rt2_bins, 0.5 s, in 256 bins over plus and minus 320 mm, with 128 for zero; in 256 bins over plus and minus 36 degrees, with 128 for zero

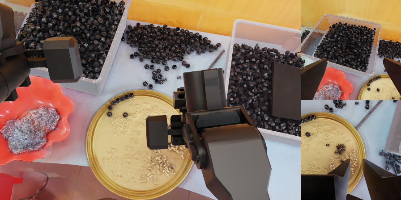R 305 -52 151, 34 9 -94, 24 -97 0, 18. L 341 243 316, 73 19 -65, 24 -97 -1, 86. Camera 166 6 657, 34 7 -94, 20 -98 0

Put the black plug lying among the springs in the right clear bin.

0 117 139 93 127 129 116 198 128 128 128 128 128 128 0
